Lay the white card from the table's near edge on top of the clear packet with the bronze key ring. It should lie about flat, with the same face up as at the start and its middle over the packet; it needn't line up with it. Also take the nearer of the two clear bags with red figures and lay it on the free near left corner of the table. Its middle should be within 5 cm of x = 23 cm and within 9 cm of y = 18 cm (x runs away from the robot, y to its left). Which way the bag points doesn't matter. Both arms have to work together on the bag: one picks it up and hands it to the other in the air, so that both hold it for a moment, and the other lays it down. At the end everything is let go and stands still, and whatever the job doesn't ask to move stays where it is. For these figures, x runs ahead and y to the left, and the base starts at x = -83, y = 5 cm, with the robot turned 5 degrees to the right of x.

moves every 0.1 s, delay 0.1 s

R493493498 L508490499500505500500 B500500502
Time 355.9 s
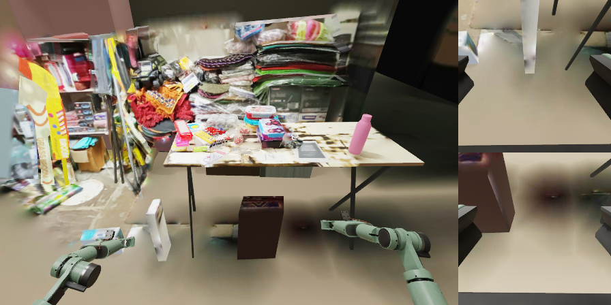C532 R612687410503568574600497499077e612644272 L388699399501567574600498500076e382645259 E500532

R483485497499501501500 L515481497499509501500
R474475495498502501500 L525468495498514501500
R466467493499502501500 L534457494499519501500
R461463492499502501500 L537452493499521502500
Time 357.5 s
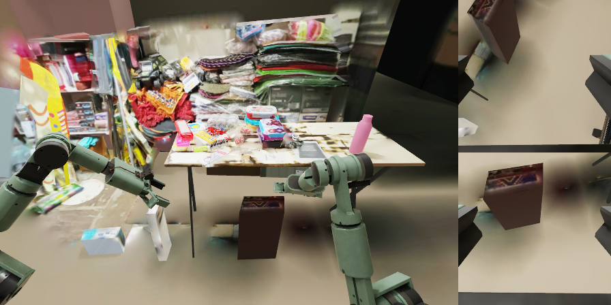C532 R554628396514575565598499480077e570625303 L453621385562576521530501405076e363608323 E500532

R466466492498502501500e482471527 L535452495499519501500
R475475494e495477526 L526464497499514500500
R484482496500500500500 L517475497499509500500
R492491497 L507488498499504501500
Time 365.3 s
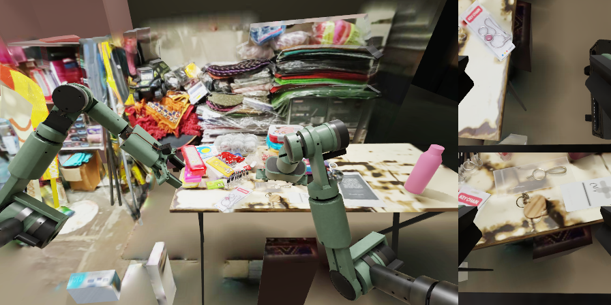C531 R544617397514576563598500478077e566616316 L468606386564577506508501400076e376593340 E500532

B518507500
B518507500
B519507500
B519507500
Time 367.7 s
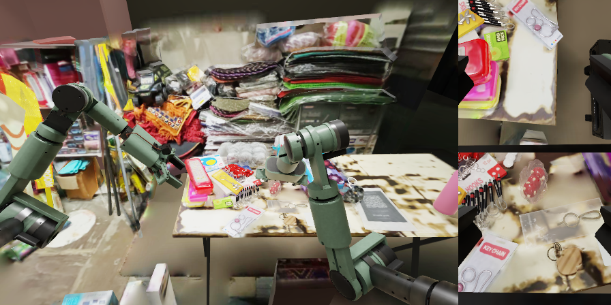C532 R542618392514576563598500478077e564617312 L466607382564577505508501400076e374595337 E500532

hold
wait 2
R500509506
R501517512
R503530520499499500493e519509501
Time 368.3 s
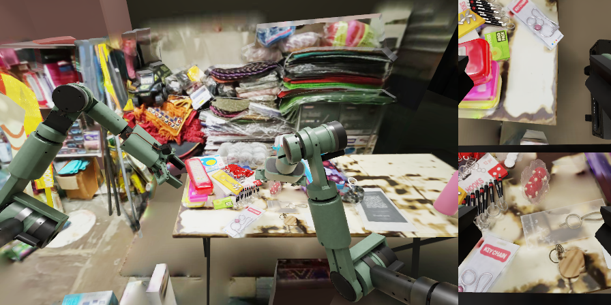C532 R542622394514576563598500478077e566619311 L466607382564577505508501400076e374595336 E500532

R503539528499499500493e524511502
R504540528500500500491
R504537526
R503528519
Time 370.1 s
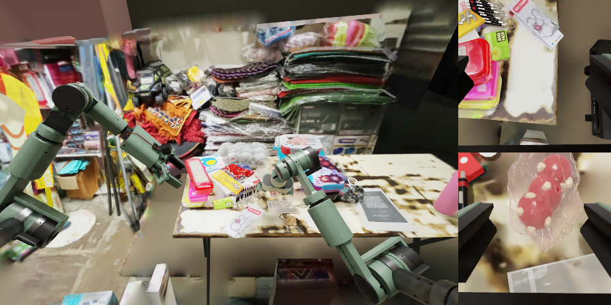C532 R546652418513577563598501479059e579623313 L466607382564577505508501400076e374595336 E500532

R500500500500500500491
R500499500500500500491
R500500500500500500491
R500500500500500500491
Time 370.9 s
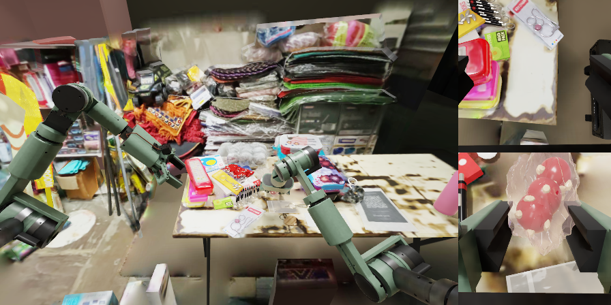C532 R546652418513577563598500479037e579623313 L466607382564577505508501400076e374595336 E500532

R500500500500500500495
R500491499500500500495 L502500500
R500482497500500500495 L504500501
R497469494500497500506 L507501502500501500500
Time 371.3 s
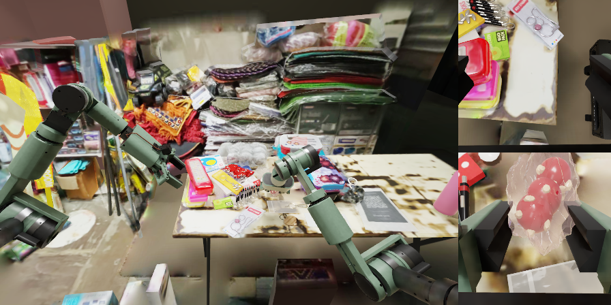C532 R546649418513577563598500479037e579622314 L466607382564577505508500400076e375595337 E500532

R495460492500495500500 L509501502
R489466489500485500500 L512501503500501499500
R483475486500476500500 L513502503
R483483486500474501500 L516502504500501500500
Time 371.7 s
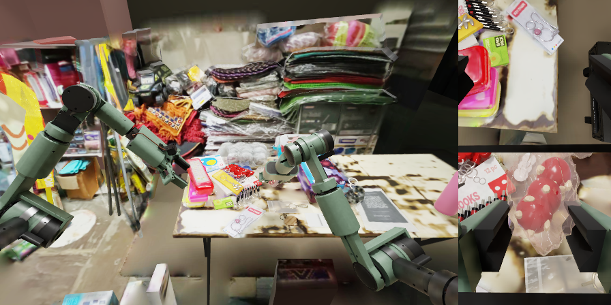C532 R540634413499577564600499503037e582620317 L471608383564576504506500400076e378594338 E500532

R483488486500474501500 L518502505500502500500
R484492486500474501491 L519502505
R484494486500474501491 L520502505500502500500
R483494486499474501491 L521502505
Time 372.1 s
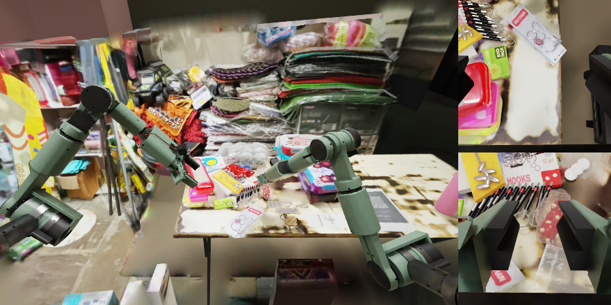C532 R531630406469577556588500548021e590621318 L480609385564576502503500400076e384593339 E500532

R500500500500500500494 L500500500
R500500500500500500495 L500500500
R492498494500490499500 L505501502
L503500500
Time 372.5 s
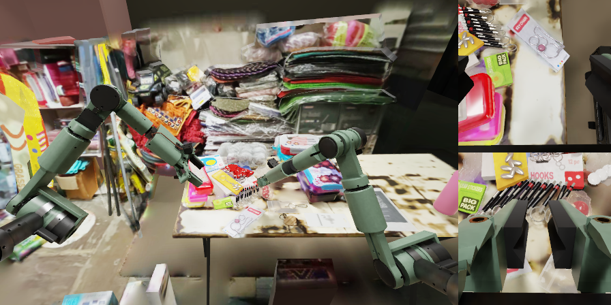C532 R530629405466577554585500553015e593621319 L481610385564577502503499400076e386593340 E500532

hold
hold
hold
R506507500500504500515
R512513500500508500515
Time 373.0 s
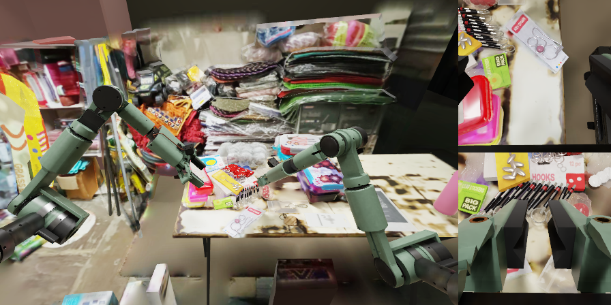C532 R532630405468577555587500550019e594622318 L481610386564577502503500400076e386593340 E500532

R518521499500513500534
R523526498500516500526
R518522498500512500528
R513515499500508500514
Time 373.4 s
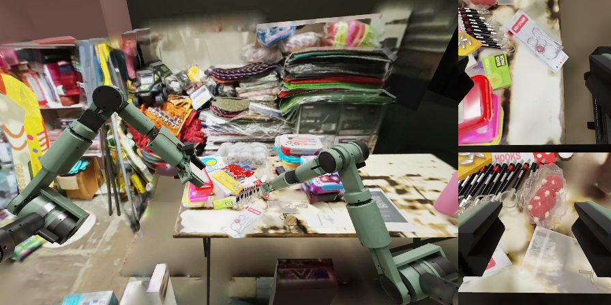C532 R541640405480577561595501530059e595627312 L481610386564577502503500400076e386593340 E500532

R507507499500504500508
hold
hold
hold
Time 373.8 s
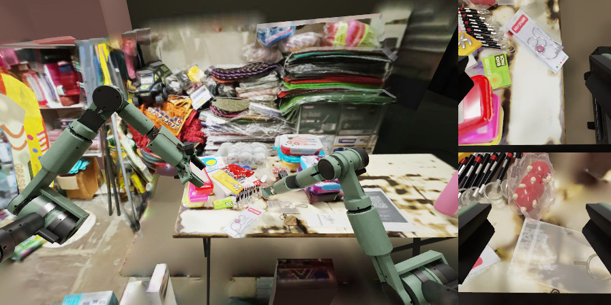C532 R542641405482577561596501528063e595629310 L481610386564577502503500400076e386593340 E500532

R496509507
R492519515
R492521516
R492520515
R494515511500500500495
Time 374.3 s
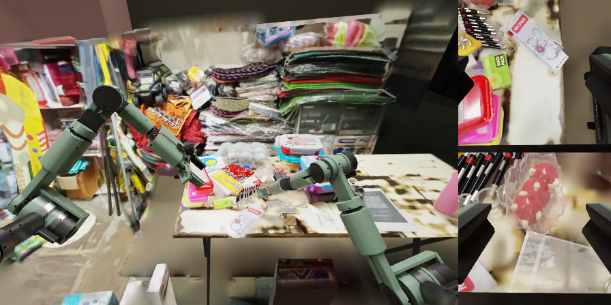C532 R539650411482577561596501528063e594629310 L481610386564577502503500400076e386593340 E500532

R495510508500500500495
R498505504500500500491
R500501500500500500491
R500500500501500500491
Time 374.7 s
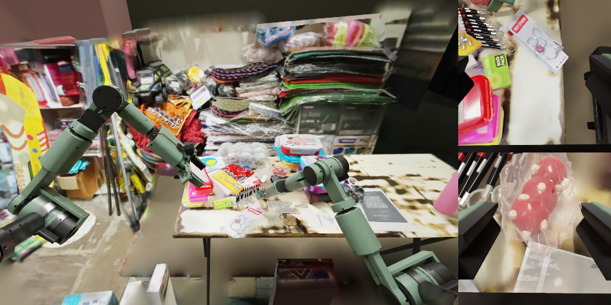C532 R538653413482577561596501528051e593629309 L481610386564577502503500400076e386593340 E500532

R500500500500500500491
R500500500500500500491
R499499500500500500491
R500500500500500499491
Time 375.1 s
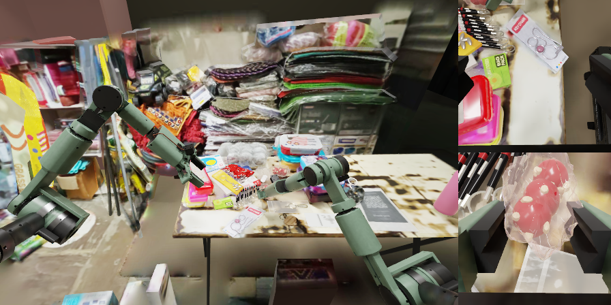C532 R538652413481576562596501528038e593629309 L481610386564577502503500400076e386593340 E500532

R500500500500500500491
R500500500500500500491
R500500500500500500495
R500492499500500500495 L502500501
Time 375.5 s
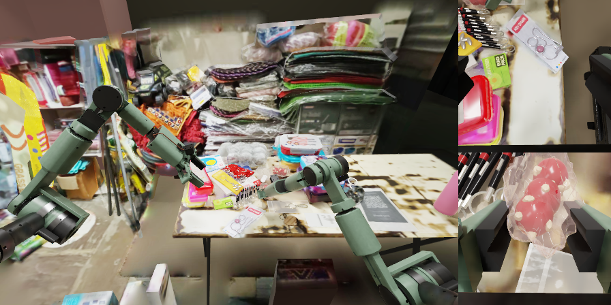C532 R538652413482576562596500528036e593628310 L481610386564577502503500400076e387593340 E500532

R501483498500500500495 L503501501
R500471495500498500506 L505501501
R500461493500497500500 L507501502
R492464489500487500500 L508501502
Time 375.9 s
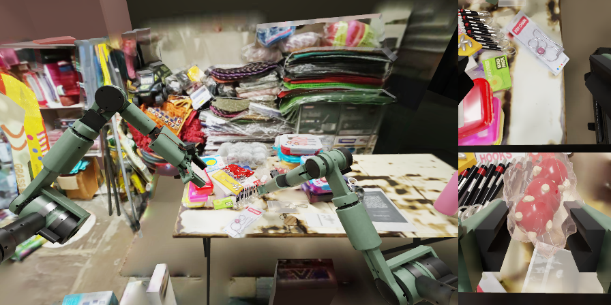C532 R537641411480577561595501530036e593626313 L483610386564576502503500400076e388592340 E500532

R485471485501477500500 L509501502500501500500
R484480485500475501500 L511502503
R483485485500475501500 L512502503500501500500
R483488486500475500500 L512502503
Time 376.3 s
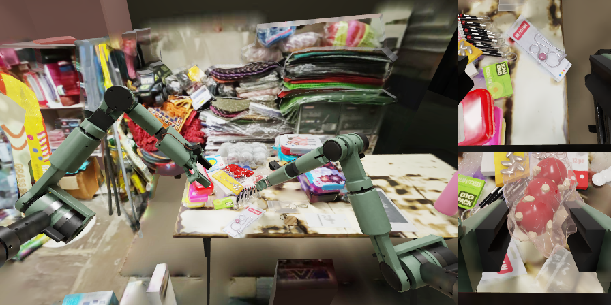C532 R529631404458576550577500564036e597621319 L488611387564577501502500400076e391591341 E500532

R483491486499474500500 L513501503500501500500
R483491486499474501500 L512501503
R482491486500475501500 L510501503500501500500
R482491486500475500500e493483514 L509502502
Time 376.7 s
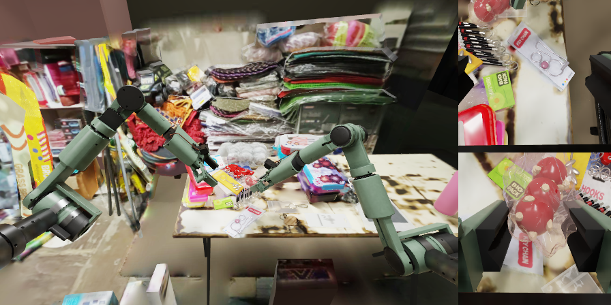C532 R521628398442576529545500589036e599615325 L493612389564577500500500400076e395590342 E500532

R483491486500475500500 L509501502
R483492486499477501500 L507501502500501500500
R485492488499479500500 L506501501
R489494491500485500500 L505500501
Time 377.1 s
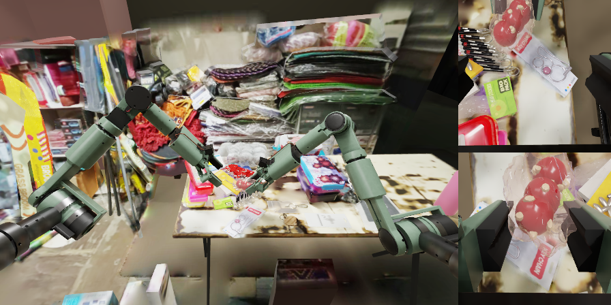C532 R515625392436577507511500599036e597608331 L496612389564577499499499400076e398589342 E500532

R492495494500490501500 L504500501
R496498497500495500500
hold
hold
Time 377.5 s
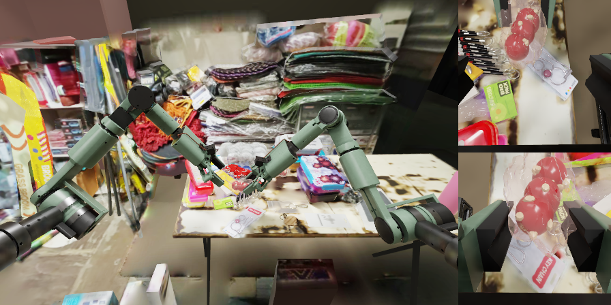C532 R513624391436576502502500600035e595604333 L497612390564577499499499400076e399589342 E500532

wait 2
L508511502
L517521504
L520522503
L519522503
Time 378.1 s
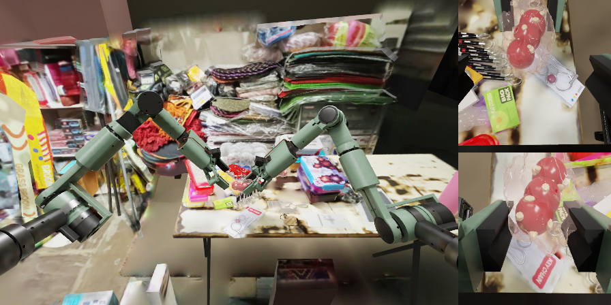C532 R513624391436576502502500600035e595603333 L503618391565576500499500400076e403590341 E500532

L514517502500501500495
L509511501500501500495
L505505501500500500491
L502501500500500500491
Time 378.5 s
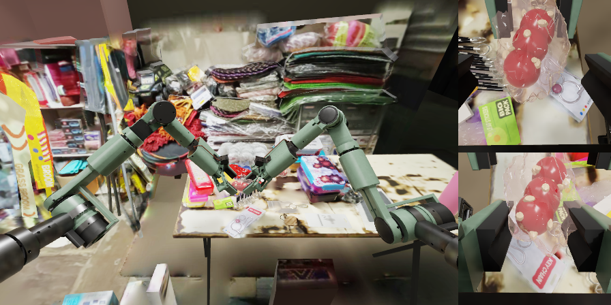C532 R513624391436576502502500600035e595603333 L507624392565576499498500400070e406592340 E500532

L500501500500500500491
L500500500500500500491
L500500500500500500491
L500500500500500500491
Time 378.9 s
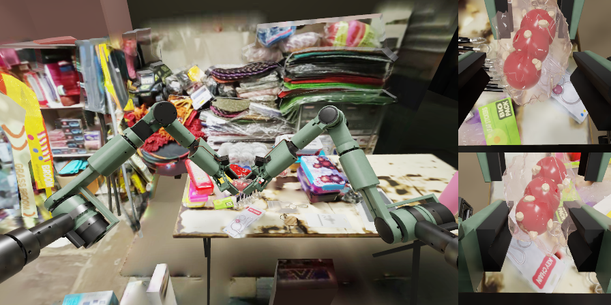C532 R513624391436576502502500600035e595603333 L507624392565576499498500400055e406592340 E500532

L500500500500500500491
L500500500500500500491
L500500500500500500491
L500500500500500500491
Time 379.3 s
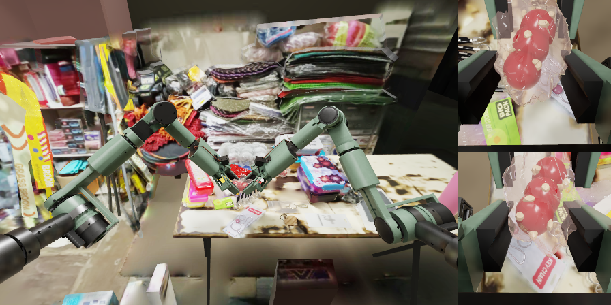C532 R513624391436576501502500600035e595603333 L507624392565576499498500400041e406592340 E500532

L500500500500500500491
L500500500500500500491
L500500500500500500491
L500500500500500500495
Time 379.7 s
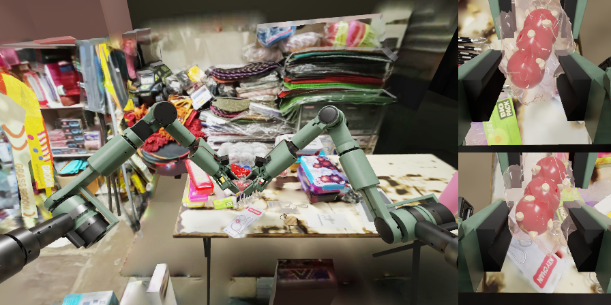C532 R513624391436577501502500600035e595603333 L507624392565576500499501400036e406592340 E500532

R500500500500500500540 L500500500500500500495
R500500500500500500540 L500500500500500500495
R500500500500500500531 L500500500500500500506
R500500500500500500512
